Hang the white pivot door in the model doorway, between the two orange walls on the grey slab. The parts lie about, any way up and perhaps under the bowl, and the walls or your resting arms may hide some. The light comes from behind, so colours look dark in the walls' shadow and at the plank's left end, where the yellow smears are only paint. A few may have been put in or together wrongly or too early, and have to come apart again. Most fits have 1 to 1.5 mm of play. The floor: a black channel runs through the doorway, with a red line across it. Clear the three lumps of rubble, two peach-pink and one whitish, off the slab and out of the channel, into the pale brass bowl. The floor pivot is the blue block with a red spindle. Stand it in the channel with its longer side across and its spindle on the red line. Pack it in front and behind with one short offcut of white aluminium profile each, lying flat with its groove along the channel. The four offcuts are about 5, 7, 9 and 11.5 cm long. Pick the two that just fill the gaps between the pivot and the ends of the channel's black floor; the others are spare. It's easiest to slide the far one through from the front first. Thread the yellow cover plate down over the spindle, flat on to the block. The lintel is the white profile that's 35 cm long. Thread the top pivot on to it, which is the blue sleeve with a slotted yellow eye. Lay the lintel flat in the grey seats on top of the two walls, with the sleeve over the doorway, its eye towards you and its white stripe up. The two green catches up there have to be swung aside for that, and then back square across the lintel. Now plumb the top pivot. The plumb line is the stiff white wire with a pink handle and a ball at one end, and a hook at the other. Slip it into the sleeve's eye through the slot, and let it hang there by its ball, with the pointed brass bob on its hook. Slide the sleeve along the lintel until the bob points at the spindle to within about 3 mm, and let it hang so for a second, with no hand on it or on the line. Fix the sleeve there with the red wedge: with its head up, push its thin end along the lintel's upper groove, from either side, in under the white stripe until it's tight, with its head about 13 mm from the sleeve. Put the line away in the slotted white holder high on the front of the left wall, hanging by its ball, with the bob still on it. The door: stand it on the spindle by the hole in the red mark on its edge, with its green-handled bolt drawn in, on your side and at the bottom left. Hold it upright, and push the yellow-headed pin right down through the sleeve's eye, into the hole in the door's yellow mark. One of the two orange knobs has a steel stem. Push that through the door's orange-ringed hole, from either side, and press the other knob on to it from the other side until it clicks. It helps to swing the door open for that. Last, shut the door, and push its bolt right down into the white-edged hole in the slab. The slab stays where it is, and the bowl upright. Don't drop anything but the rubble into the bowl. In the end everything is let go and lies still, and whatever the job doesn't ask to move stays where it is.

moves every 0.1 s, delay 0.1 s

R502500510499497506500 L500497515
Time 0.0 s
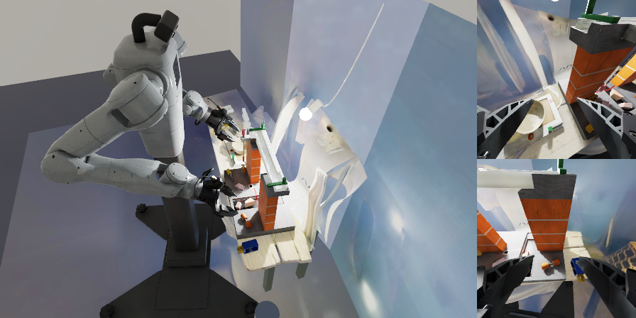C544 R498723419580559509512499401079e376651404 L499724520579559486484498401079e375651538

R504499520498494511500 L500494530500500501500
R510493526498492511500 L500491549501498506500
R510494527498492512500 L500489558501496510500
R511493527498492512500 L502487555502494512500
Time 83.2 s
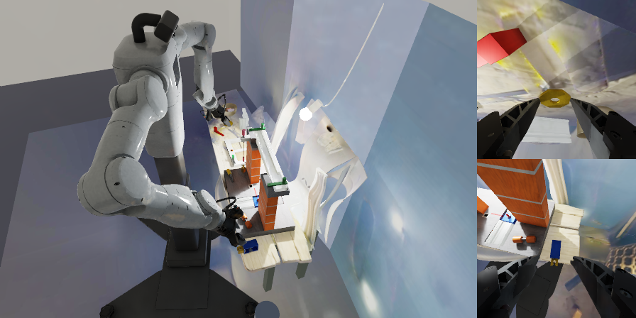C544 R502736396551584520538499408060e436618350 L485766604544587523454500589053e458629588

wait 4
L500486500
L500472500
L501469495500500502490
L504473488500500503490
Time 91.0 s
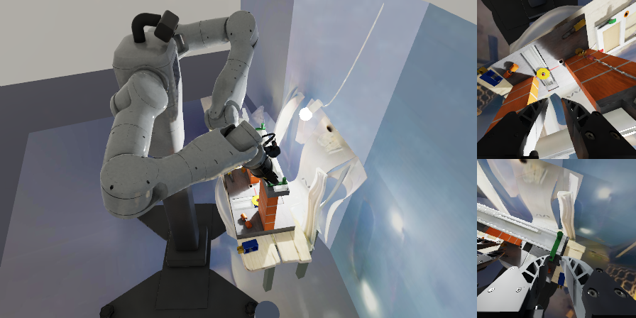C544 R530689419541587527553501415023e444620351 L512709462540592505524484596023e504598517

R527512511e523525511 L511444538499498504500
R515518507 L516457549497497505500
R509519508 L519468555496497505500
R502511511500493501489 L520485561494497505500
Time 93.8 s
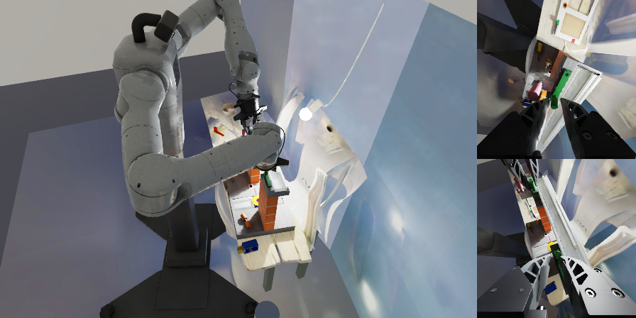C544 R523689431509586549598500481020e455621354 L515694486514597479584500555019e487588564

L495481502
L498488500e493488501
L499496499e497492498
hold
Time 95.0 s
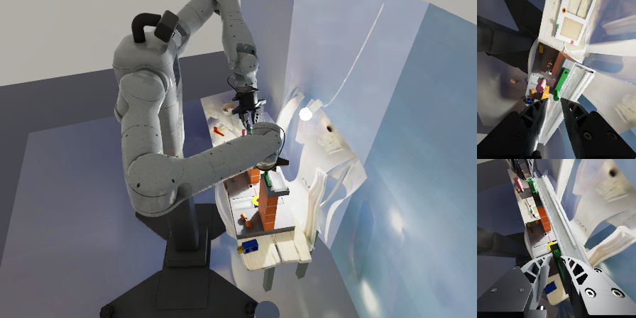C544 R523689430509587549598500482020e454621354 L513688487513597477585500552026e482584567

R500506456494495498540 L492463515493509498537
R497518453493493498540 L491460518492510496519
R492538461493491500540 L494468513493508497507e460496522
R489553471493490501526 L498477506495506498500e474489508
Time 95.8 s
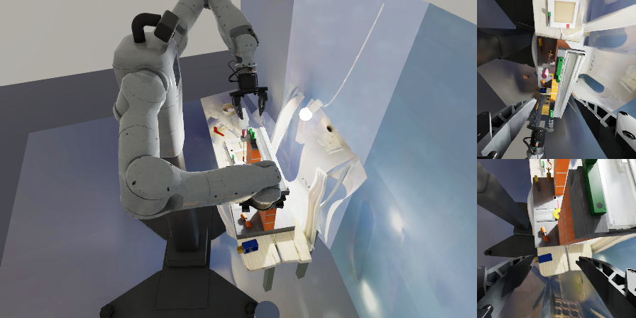C544 R519716405501594535599495510079e452623353 L514675485512590459595501530070e471582575

R485563483495490503500e511528510 L528535459496507499500
R484562486495489503500e510531512 L528535459496507499500
R485553490496492503500 L523529466497505499500
R488542494497494502500 L518523473497504499500
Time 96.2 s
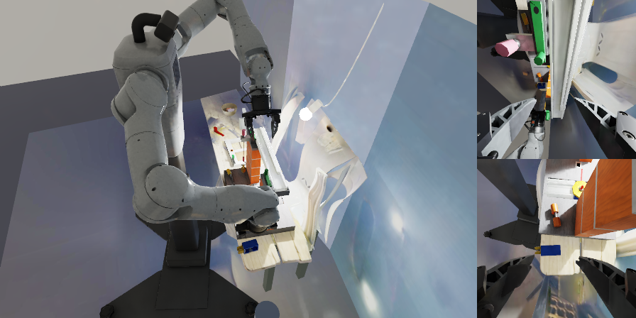C544 R514740398494596527597498526079e457632357 L525688468509588453598501520070e489587560

R494523497498496501500 L510512486
R496509500 L504505496
R499502501
hold
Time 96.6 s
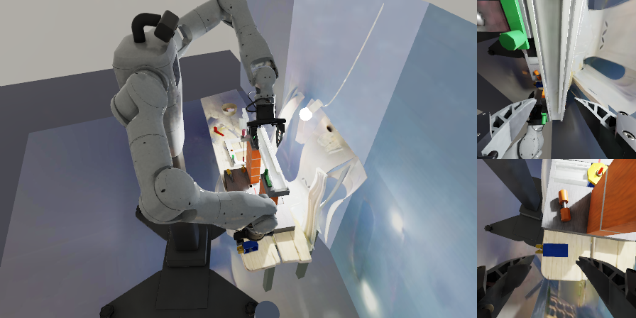C544 R512748396492597524595500530079e459637359 L528693463508587451598501517070e494591555

R498501501
R498501501
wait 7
R499510503 L501509495
R498520506 L503517490
R496524507 L502521489
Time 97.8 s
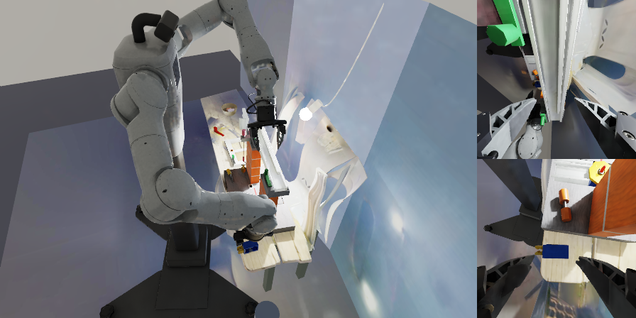C544 R512751397492597524595500531079e460638360 L529695462509586450598500517070e495593553

R497523505 L502520489
R498517503 L500515492
R499511502 L500510495
R500505500 L500504498
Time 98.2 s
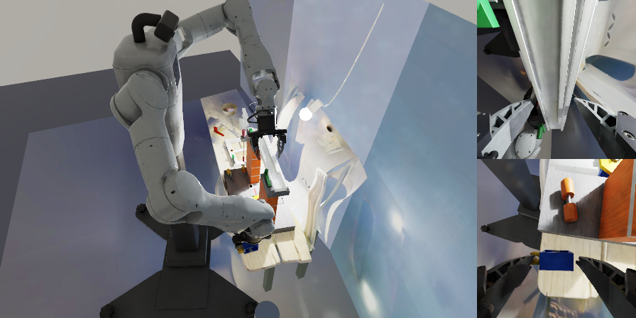C544 R511759400492597524595500531079e462642363 L530702458508586450598501517070e499597549

hold
R501500499500501500460 L500500500500499500460
R501500499500501500460 L500500500501499500460
R501500499500501500460 L498500501501500500460
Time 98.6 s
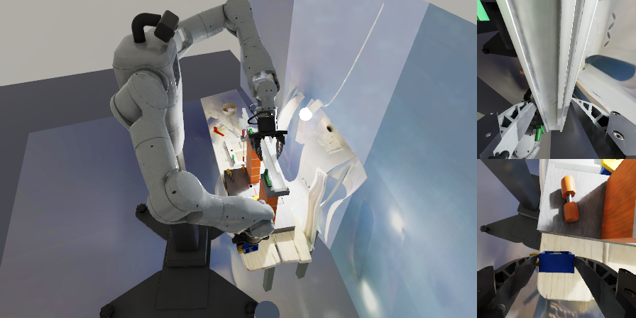C544 R510759400492597525595501531062e462643363 L530703457509586450598500518053e499598548

R501500499500501500460 L500500501500500500460
R501500499500500500460 L500500501500500500460
R501500499500500500460 L500500501500500500460
hold
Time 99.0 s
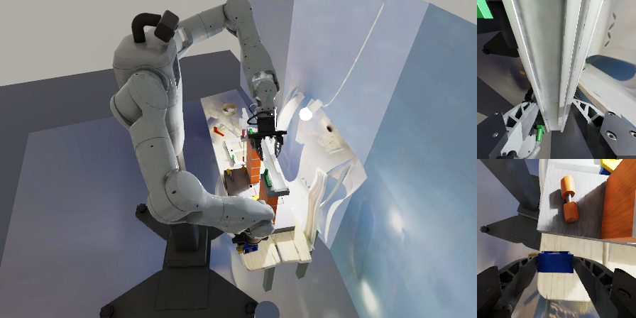C544 R510759400491596525595501530058e462643363 L530702457509587451598500518048e499598548

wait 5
R501485499
R500471500
R509459500509508501490
R515455501518516504490
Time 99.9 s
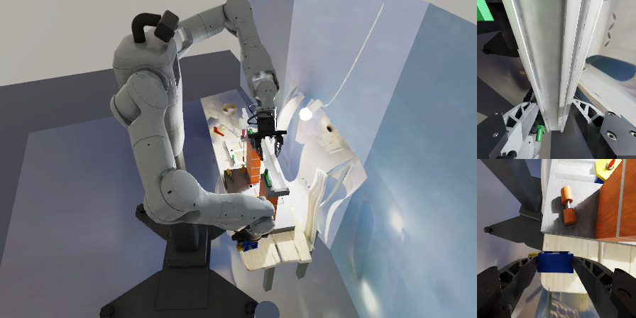C544 R510752400491596528596501528058e460639361 L530703457509587451598500518048e499598548

R520453493519521506490
R521453493519522507490
R522453494520523507490
R522454495520523507490
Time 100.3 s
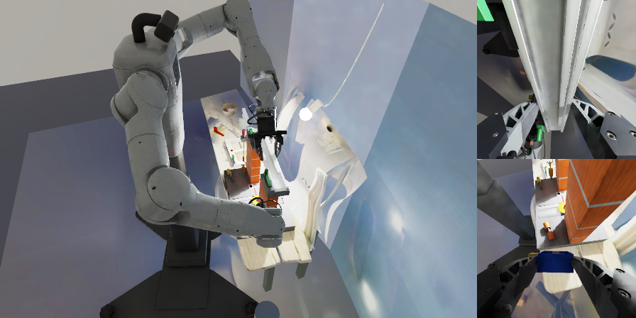C544 R517733401494582557600508499058e457634357 L530703457509587451598500518048e499597548

R520455495519523508490 L500486501
R519456496519523509490 L500471501
R519455496520522508490e490500497 L501460500499499506490
R519455496521521508490e489501497 L501454497498498511490
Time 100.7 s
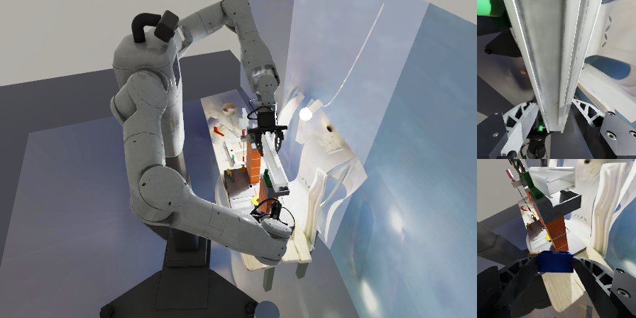C544 R526713400508561578592525471058e454632356 L529696458507587451598503518048e497594550

R519455496523520509490 L493454492494493517490
R519455495523519509490 L478457486489489522490
R519454496523518508490 L470467483484486522490
R518454496524517508490 L468474482481484519490
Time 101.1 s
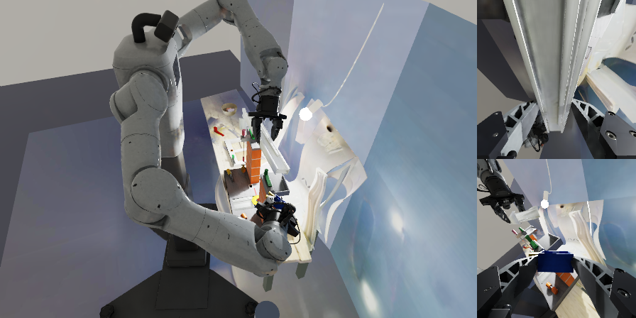C544 R535694399528534590577549458058e451632355 L523678454490580441591532528048e494591555

R516454500526515507490 L469486483479485517490
R514455503527514507490 L471492482477485516490
R509457509528511507490 L476498483476485516490
R504457513528509506490 L478502483475487514490
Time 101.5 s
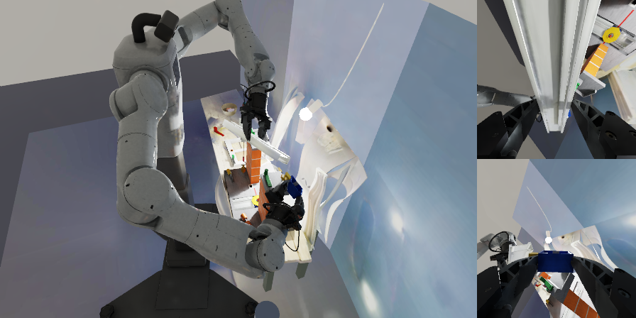C544 R543674399547502588561572466058e447631354 L513672447491554416572561532048e489601566

R498459521529508506490 L479504483473488514490
R492461526530507505490 L478506483473490514490e496554504
R488471528525504505490e488501499 L481507486477493512490
R488478526521501504490e491504500 L486505488480495510490
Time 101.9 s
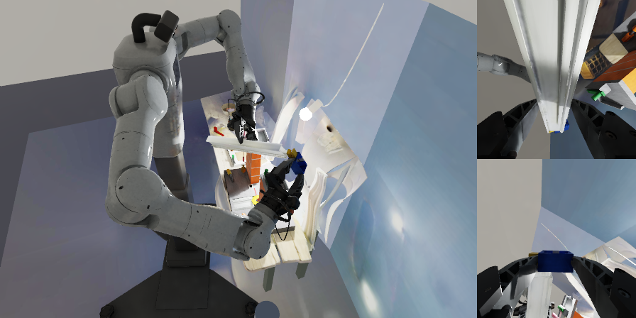C544 R543656407558470576553585493058e443629352 L505672440499518402556582514048e487618570

R492488514512501502490 L492503492489497506490
R496497507503499501490 L497503497497499503490
hold
hold
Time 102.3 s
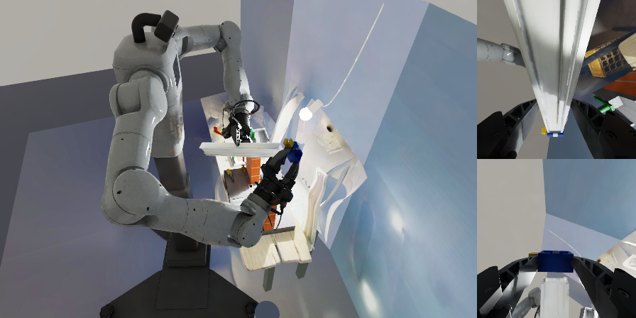C544 R541653412560462570550587505058e441630352 L503673438502504400549587505048e487627568

L499499498
L499499498
hold
hold
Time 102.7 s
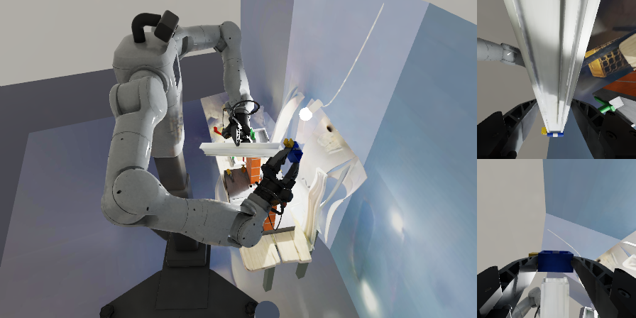C544 R541652412560462570550587505058e441630352 L503673438502504400549587505048e487627568

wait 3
R497500500501506497490
R495501500502512495490
R491504503503514496490
R490505503503514496490
R489505503503512496490
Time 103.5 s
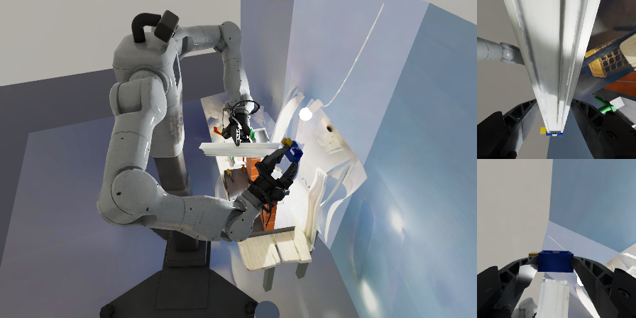C544 R539652412568455558557582497058e439630352 L503673438502504400549587505048e487627568

R491505503502509497490
R491506505502504499490
R491506506
R497505505
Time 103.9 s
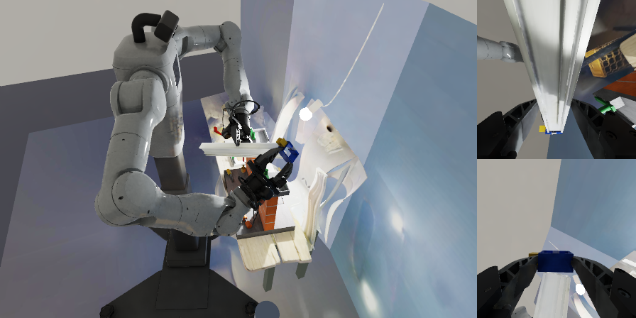C544 R536653413572451550560580492058e438631353 L503673438502504400549587505048e487627568

R502504504
R504503503
R504503503
R503502503499495502490
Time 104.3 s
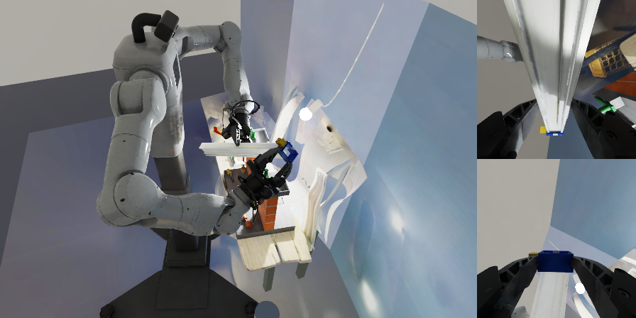C544 R536654415572451550559580493058e439633353 L503673438502504400549587505048e487627568

R502503503498490504490
R501502502496487505490
R501502502496486506490
R502502502496488505490
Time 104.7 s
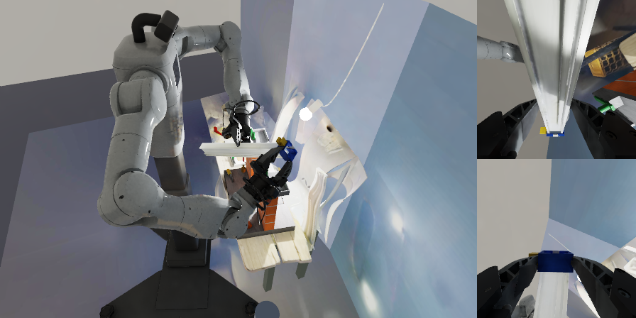C544 R536655417566457562555584500058e439631353 L503673438503504400549587505048e487627568

R503502502497489504490
R499502501498494502490
R496502500
R493503501
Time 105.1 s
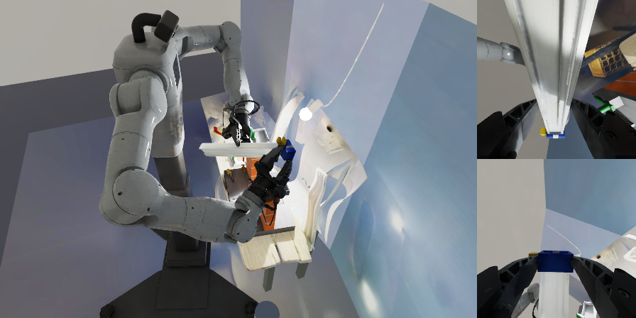C544 R536655417559462571551586504058e440630352 L503673438502504400549587505048e487627568

R492504502
R494503501
R498502500
R500501499
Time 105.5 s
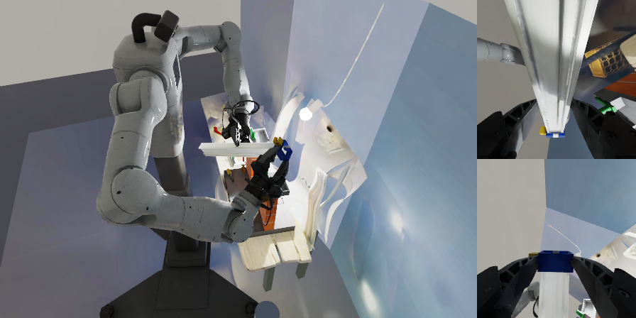C544 R534656418559463572551586503058e440629352 L502673437502504400549587504048e487627568

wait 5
R496503502
R492505505500499501490
R489506508
R489505508
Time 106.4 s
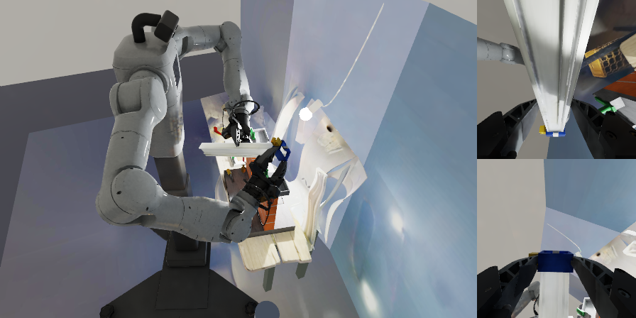C544 R532657419559463571550586504058e439629352 L503673437502504400549587504048e487627568

R486507510
R482508512500498500490
R477511515
R475513516
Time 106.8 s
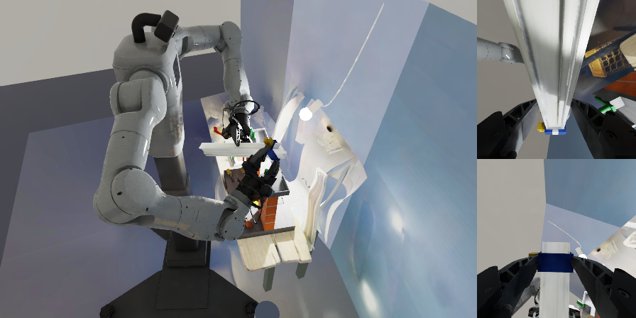C544 R526660423558463572550586504058e438629352 L503673437502504400549587505048e487627568

R473514516
R474513516
R474514517
R473514517
